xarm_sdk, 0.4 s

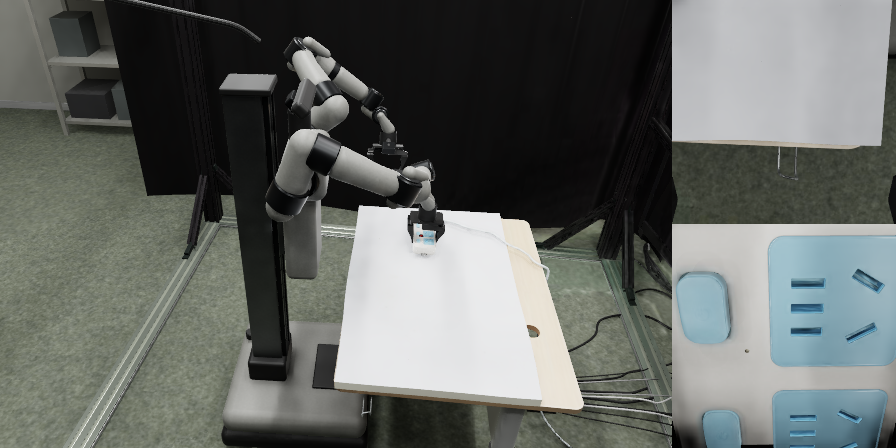R 399 137 22, -1 1 -100, 100 -3 -1, 69. L 273 349 151, 0 -35 -94, -100 0 0, 88. Base. Camera 216 -1313 1066, -6 82 -56, 100 7 0
right.set_servo_cartesian([398.8, 136.9, 21.5, -179.7, -0.4, 88.1])
right.set_gripper_position(654)
left.set_servo_cartesian([273.1, 348.9, 150.7, 179.8, -20.3, -90.0])
left.set_gripper_position(834)
base.move(0.0, 0.0, 0.0)

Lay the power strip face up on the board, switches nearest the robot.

right.set_servo_cartesian([398.9, 138.4, 17.4, -179.6, -0.6, 87.9])
right.set_gripper_position(474)
left.set_servo_cartesian([272.5, 350.2, 150.7, 179.8, -20.0, -90.0])
left.set_gripper_position(846)
